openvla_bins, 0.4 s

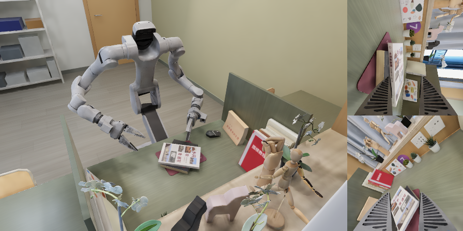R -185 148 1122, 86 51 -3, -50 86 7, 73. L 89 121 1340, -28 66 -69, -2 -72 -69, 75. Base. Camera 948, 0 -83 -56

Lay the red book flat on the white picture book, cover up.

128 128 128 128 128 128 159 135 86 126 127 128 128 160 128 128 128
